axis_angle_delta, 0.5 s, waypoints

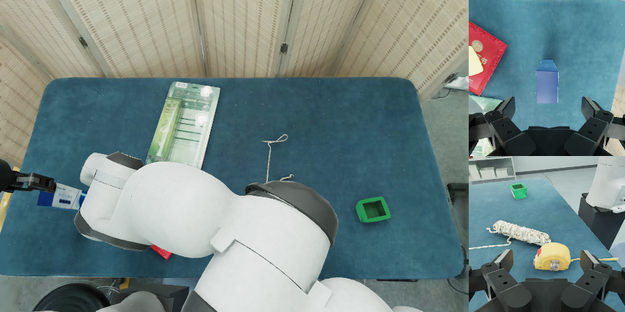R 293 72 112, -14 -87 -47, -98 18 -4, 85. L 279 466 270, 9 3 -100, -8 100 2, 85. Camera 149 -3 870, 38 4 -93, 8 -100 -1

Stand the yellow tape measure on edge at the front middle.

right position: -0.8 -0.3 0.9; rotation: -0.12 0.98 -0.13 2.6; gripper: 8.5
left position: 0.0 0.0 0.0
